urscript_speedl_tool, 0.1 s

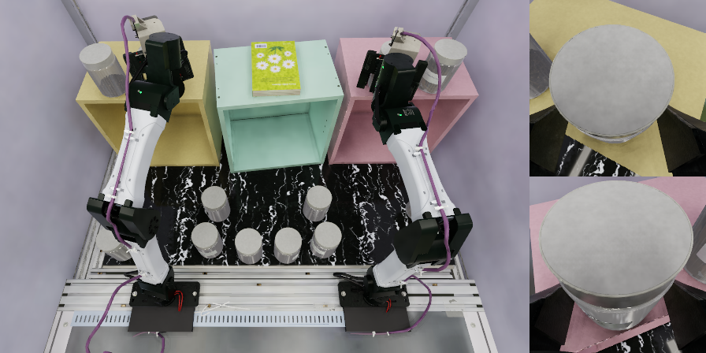R 322 581 639, 33 18 93, 94 -2 -34, 87. L -279 564 638, -41 29 87, 90 1 43, 87. Camera 974, -1 87 49, 100 1 0

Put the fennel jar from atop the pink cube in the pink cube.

speedl(in_tool([0.004, -0.001, 0.001, 0.00, 0.00, 0.00]), a=5) # right
rq_move(0) # right
speedl(in_tool([0.003, 0.001, -0.002, 0.00, 0.00, 0.00]), a=5) # left
rq_move(0) # left
